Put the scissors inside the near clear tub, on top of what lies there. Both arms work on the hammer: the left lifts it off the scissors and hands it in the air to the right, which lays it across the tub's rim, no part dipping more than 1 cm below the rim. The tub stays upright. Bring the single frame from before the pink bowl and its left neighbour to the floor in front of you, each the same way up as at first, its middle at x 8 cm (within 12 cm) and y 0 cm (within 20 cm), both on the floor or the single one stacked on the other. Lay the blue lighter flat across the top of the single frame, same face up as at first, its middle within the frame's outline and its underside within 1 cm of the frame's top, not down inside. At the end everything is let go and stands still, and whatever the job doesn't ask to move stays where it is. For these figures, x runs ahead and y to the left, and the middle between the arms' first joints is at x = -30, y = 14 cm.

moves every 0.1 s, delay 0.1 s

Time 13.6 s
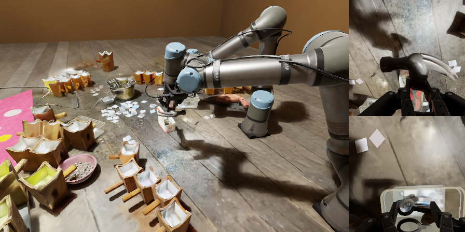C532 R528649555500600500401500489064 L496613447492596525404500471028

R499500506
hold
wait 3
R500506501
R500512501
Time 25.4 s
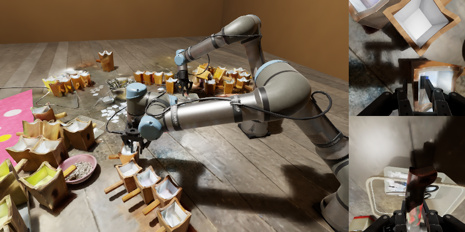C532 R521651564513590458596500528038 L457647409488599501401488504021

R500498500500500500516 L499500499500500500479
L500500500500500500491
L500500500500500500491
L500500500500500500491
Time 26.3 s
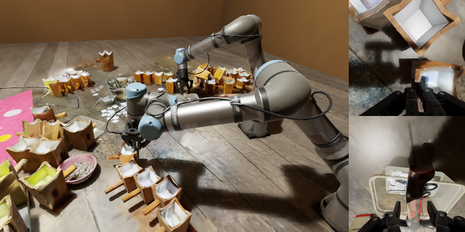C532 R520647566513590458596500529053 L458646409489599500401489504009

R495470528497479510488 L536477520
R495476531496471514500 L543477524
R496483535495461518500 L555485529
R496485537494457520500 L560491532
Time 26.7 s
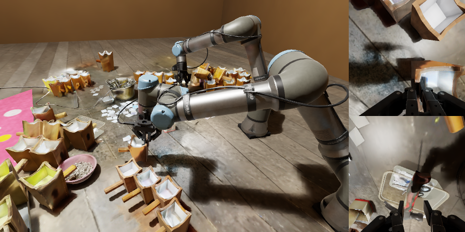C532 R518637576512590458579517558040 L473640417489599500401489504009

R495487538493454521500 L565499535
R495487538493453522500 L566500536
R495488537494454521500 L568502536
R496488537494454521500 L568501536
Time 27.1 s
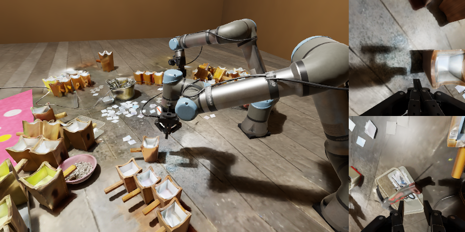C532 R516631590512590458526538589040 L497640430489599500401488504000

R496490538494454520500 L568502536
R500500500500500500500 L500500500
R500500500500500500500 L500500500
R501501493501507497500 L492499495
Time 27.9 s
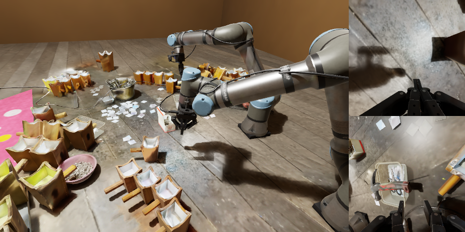C532 R515628597512590458494543590040 L510641436488599500401488504000

hold
hold
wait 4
R499500504500495502500 L494498497
R499500507500491503500 L488496494
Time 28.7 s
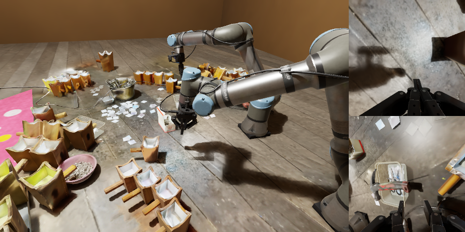C532 R515629597512590458493543590040 L510641436488599501401488504000

R498501518499479508500 L472489485500500500538
R497502525498470511500 L462487478500499500538
R496503535498459515500 L450484471500499500538
R496503538498455517500 L448485471500499500525
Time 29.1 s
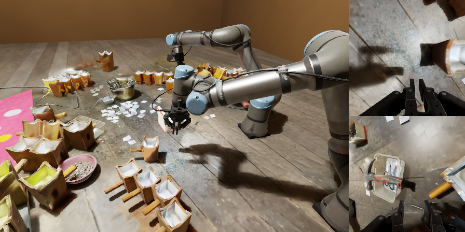C532 R514629605515591461457541580040 L497635429487599500401487503026

R496504541498452518500 L451490475500500499511
R495503541498451518500 L458495480
R495504541498451518500 L473502488
R495503541498451518500 L483504493
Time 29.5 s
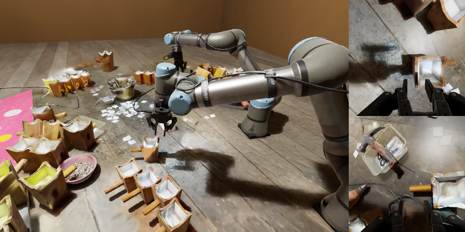C532 R512630620515594468411527537040 L481632421488599500401488503038

R494507538498456517500 L494504498
R494510536498460515500 L497503499
R494518530498469511500 L500502500
R493523526499476509500 L500502501
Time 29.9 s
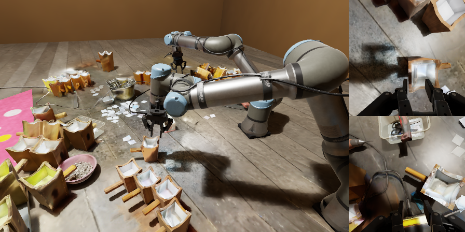C532 R510634634512595473401508486040 L480632420488599500401488503038

R494527517500487505500 L500502501
R494526512500494503500 L500503501
R496518505 L500502500
R498511503
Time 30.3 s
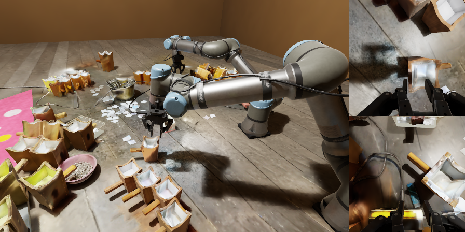C532 R508643638511596474403504475040 L480633420488599500401488503038

R499503501
hold
hold
hold
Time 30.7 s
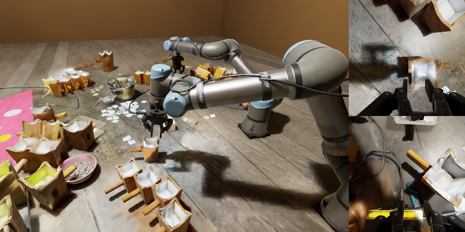C532 R508644639511596474403504475040 L480633420488599500401488503038

R500505499499500499500 L501505500
R500510498497500499500 L501510500
R501519497494499497500 L501522501
R500524496493499497500 L501530501
R501527496493499497500 L501532501
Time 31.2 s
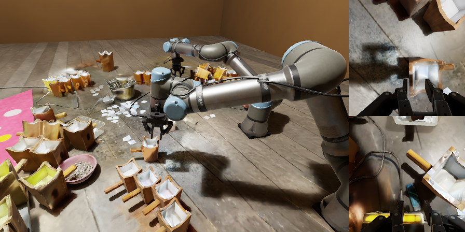C532 R508649638514594468404505474040 L480639420488599500401488503038

R501526496493500498500 L502527500
R501522497495500498500 L501518500
R501519497497500499500 L501513500
R501516496 L500506501
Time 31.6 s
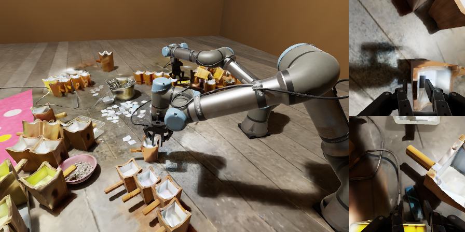C532 R508658637516591462404506473040 L480647420488599500401488503038

R501516496 L501503500
R500510497 L500500500500500501462
R499507498 L500499500500500501462
R499502498 L500498500500500501463
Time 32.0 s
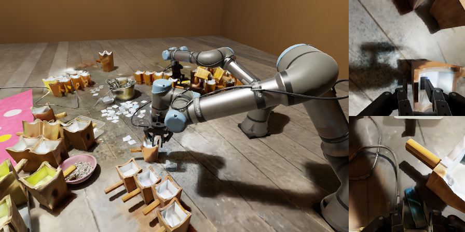C532 R509663636516591462404506473040 L480648420488599501401488503021

R499500499 L500497500500500500479
R499497499 L500498500500500500491
R499497500 L500498500500500500491
R499497500 L500499500500500500491
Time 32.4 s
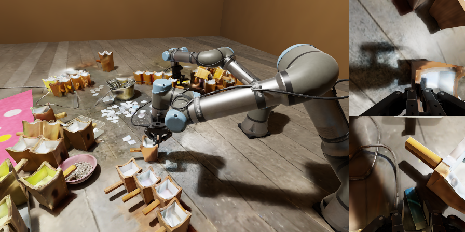C532 R509664635516591462404506473040 L480648420488599500401488503009

R499497500
R499497500
R499498500
hold
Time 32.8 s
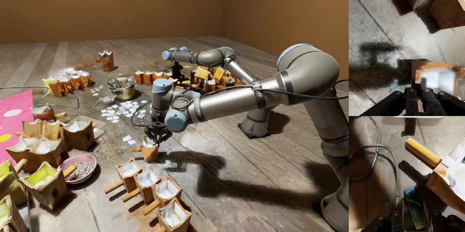C532 R509663635516591462404505473040 L480648420488599500401488503009

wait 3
R499502499 L501497501
R499503499 L501494501
R498506498 L511488506
R499507498 L520484511
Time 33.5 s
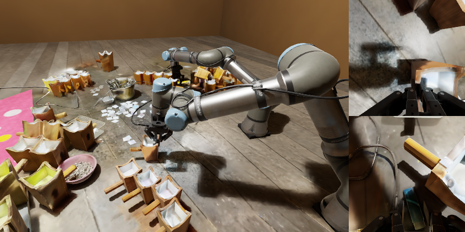C532 R508664635516591462404505473040 L481646421488599500401488503009

R499508498 L533481518
R500508499 L538482520
R500506499 L546489524
R501507499 L550496526
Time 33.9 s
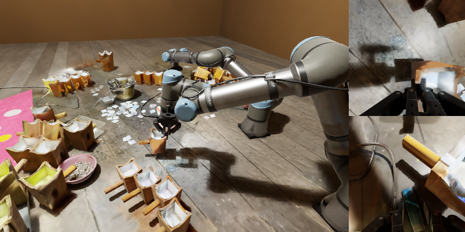C532 R508666635516591462404505473040 L494639428488599500401488503009

R501505499 L554503528
L554504529
L555506529
L555505529
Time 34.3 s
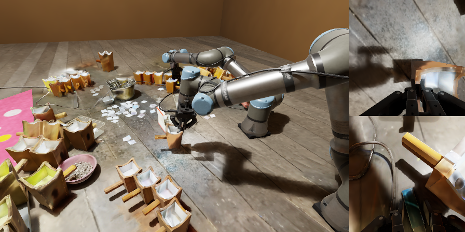C532 R508667634516591462404505473040 L514640439488599500401488503009

R500500500500500499460 L550505526
R500500500500500499460 L545504524
R500500500500499499461 L531504517
R501503499500499500476 L523503512
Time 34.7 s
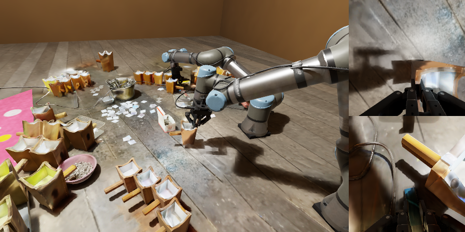C532 R508666635516591462404506473023 L531642448488599500401488503009

R501503499500500500477 L510502505
R501503499500500500477 L505501502
R501503499499500499477
R501503499
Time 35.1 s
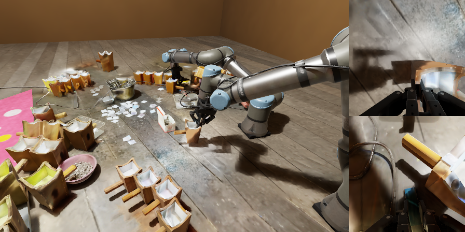C532 R508666635516591463404506473023 L533642449488599500401488503009

R501503500
R501503500
R501503500
R500503500
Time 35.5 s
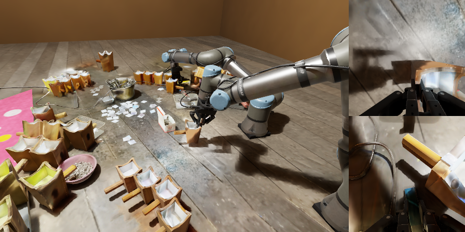C532 R508666635516591462404506473023 L533642449488599500401488503009

R500503500
R501503500
R501504499
R501504499
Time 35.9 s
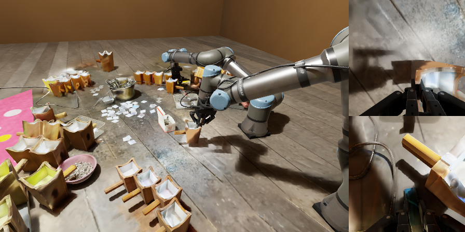C532 R508666635516591462404506473023 L533642449488599500401488503009

R501503499
R501503499
R501503499
R501503499500500500514 L501505499502500502491
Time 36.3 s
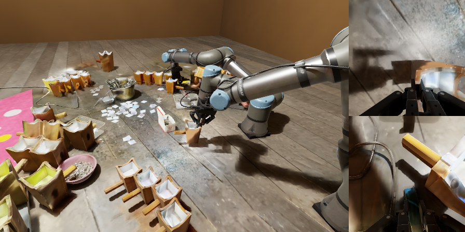C532 R508666635516591462404506473023 L533642449488599500401488503009

R501503499500500500510 L502510498504500504491
R501503499500500500510 L503513498504500503491
L502512499503500502491
L501508499
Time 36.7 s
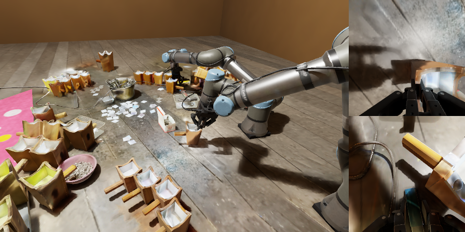C532 R508667634516591463404506473033 L534646448484599505401484502009

R500500500500500502500 L501506499
R500501501502499504500 L500503500
R501500501503499506500 L500502501
R501497502503499507500 L500502501500500499529
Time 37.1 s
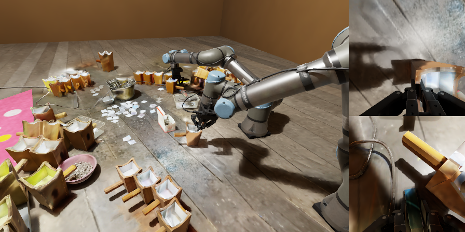C532 R508668634513592464404502472033 L534647448484598505401483502009

R501496501503499507500 L500500501500500499529
R500497501502499506500 L500500500500500500529
R500497501502499505500 L500500500500500500518
R500497501501500503500 L500500499500500500505
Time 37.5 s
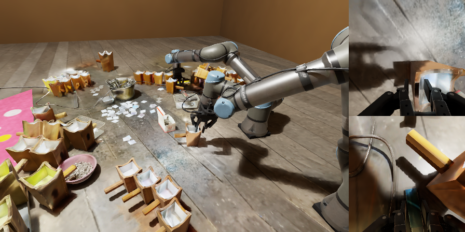C532 R508668635506594466405496471033 L534647448484599505401484502038

R501497501 L500500500
R500497501
R500497501
R500497501
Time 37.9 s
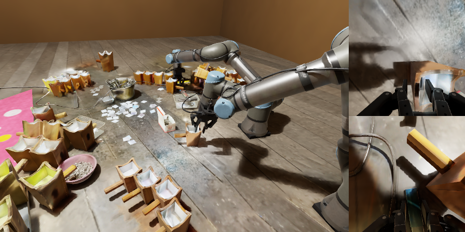C532 R508668634505594467405495471033 L534647448484599505401484502038

R500498501
hold
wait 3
R500501501
R500501501500500500467
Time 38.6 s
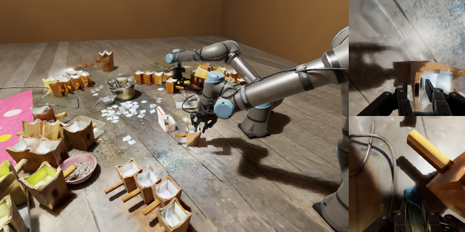C532 R508667635505594467405495471033 L534647448484599505401484502038

R500501501500500500467
R501502500500500500468
R501502499500500500476
R501502499500500500476
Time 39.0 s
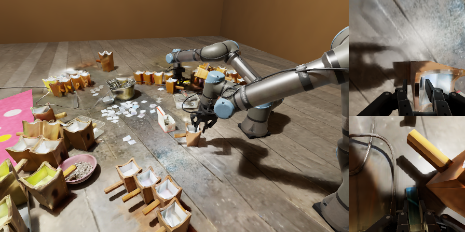C532 R508667635505595468405495471023 L534647448484599505401484502038

R501502499500500499476
hold
hold
hold
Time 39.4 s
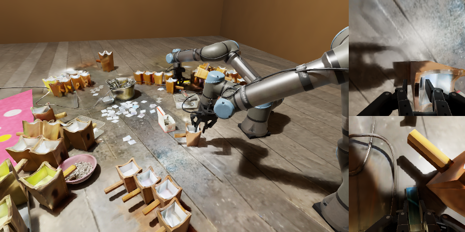C532 R509667635505595468404495471023 L534647448484599505401484502038

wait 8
R500501500
R500500500
R501498499
R503496499
R504495499
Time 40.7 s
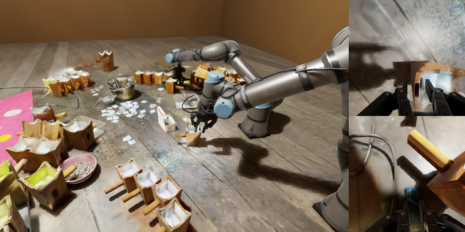C532 R509667635506594467404496471023 L534647448484599505401484502038

R504494499
R503494500
R501496500
R500497501
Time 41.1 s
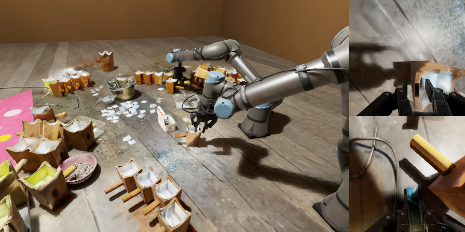C532 R510666634506594467404496471023 L534647448484599505401484502038

R500497501
R500497501
R500497501
R500497501
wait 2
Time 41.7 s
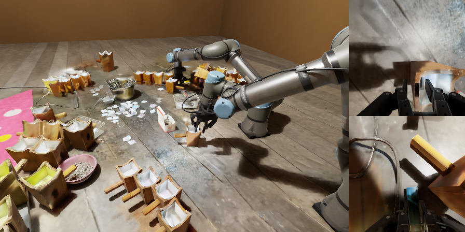C532 R510665635506594468404496471023 L534647448484599505401484502038

hold
R501498500 L501494500
R502496499 L502489499
R504493498 L502476497
R505491496 L502467495500499500500
R507489496 L490464486500496500500
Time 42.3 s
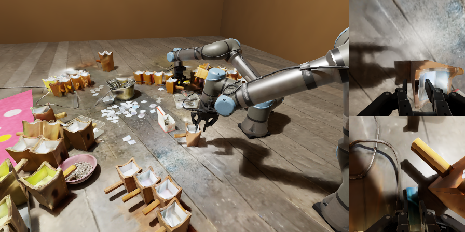C532 R511663634505594468404495471023 L535641447484599505401484502038

R508487496 L480469478500493500500
R511483496 L461478465500489500500
R512480496 L452483458499486500500
R510471496 L443488451499484499500
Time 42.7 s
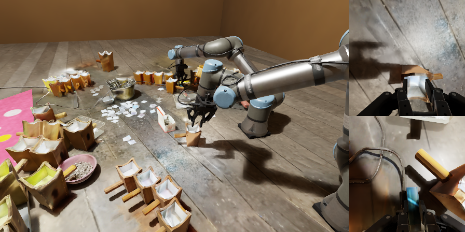C532 R515657633505594468404495471023 L523631437484599503402484490038

R506465496 L443491451499484499500
R504459488 L442492450500485499500
R503457479 L442492451499484499500
R504459463 L441491450499484498500
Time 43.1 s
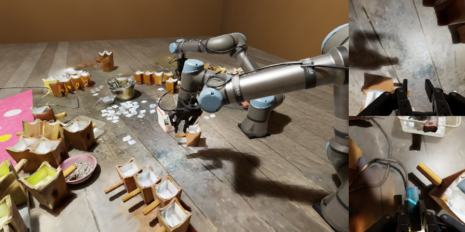C532 R517643629505595468404496471023 L502628419485599499405486471038

R504461454 L442492450499484498500
R505469444499501500490 L442491450500485499500
R504474441500502501490 L442492450499484499500
R503484435500504500490 L445495453499485499500
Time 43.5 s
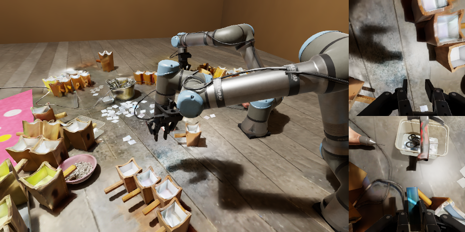C532 R519631611505594467404495472023 L481625401487599496413487453038

R502489432500505500490 L448498455499485499500
R501494430500505500490 L459508464500489499500
R501496429500505500490 L467516471500491499500
R502497428500505500490 L481523483500495499500
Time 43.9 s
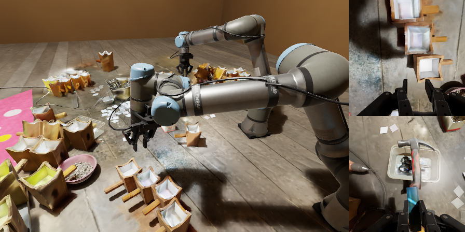C532 R520627586503595468403495478023 L464626387489599493421487440038

R502497429499506500490 L489523490500497499500
R502497429500506500490 L496516496
R501497429500506500490 L499511497
R501496428500505500490 L501504499
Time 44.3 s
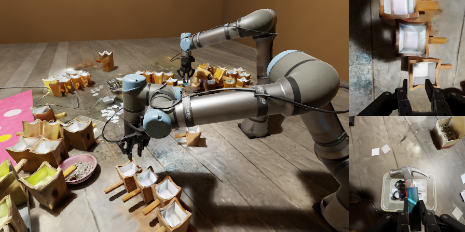C532 R521626560500595467401495485023 L461632385490599493422488438038

R502496428500505500490 L501503499
R502497428500505500490
R502497429500506500490
R502497429499505500490
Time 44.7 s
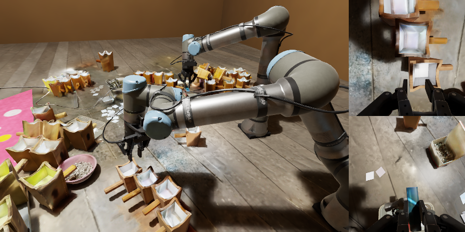C532 R521624534498595468400495492023 L462633385490599493422488438038

R502497428500505500490
R502497428500505500490
R502497428500506500490
R503497429499506499490
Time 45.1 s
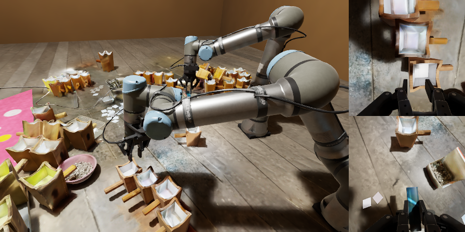C532 R522623508496595468400495499023 L462633385490599493422488438038

R503498428500506499490
R503498429500505499490
R502498429500505500490
R503501433500504500490
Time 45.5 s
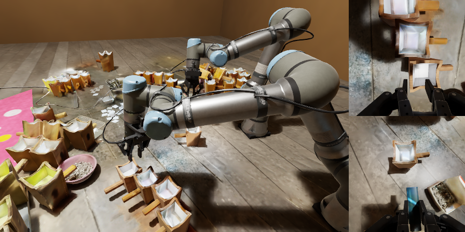C532 R523622482494595468400496506023 L462633385490599493422488438038

R503505435500504500490
R504512441
R504516444500502500490
R505518455
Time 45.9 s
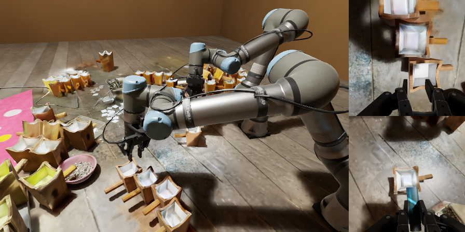C532 R524624460492594468401495510023 L462633385490599493422488438038

R504518462
R503514476
R502510484
R501506494
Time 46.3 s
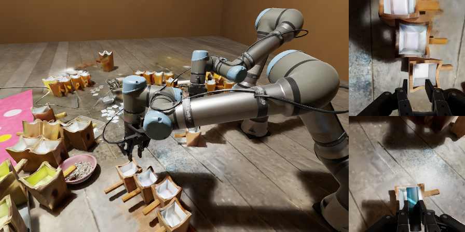C532 R525629449492594468401495510023 L462633385490599493422488438038

R501504497
R501502500
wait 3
R500507499 L500504500
R500513499 L500509500
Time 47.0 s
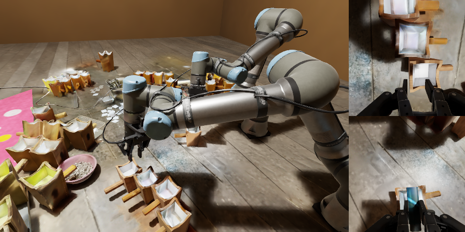C532 R525630449492595468401495510023 L462633385490599493422488438038

R500521499 L500521500
R500524500 L500531500500499500500
R500520500 L500533500
R500514500 L500528500
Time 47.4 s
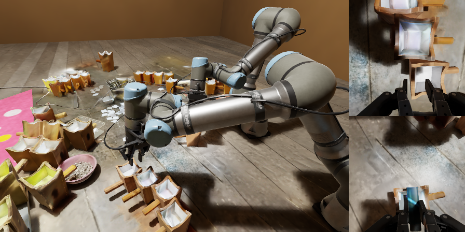C532 R525638448492595468401495510023 L462643384490599493423488437038

R500507500 L500519500
R500505500 L500514500
L500507500
L500504500
